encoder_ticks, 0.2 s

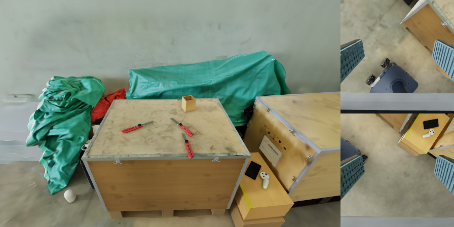R joints 48 -10 -114 100 119 -21, 352 -497 358, 31 4 -95, 60 -79 16, 84. L joints -52 -10 -114 80 -123 119, 351 503 361, 31 -1 -95, 64 -73 21, 84. Torso joints 162. Base. Head 0 34. Camera 103 1 684, 83 0 -55, 0 -100 0
2595,1930,747,3190,3398,1810,84,1458,1939,747,2956,653,3406,84,162,0,0,2048,2048,2431

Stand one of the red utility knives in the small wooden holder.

2595,1930,747,3189,3397,1809,84,1458,1939,747,2956,652,3406,84,162,2,0,2048,2048,2431
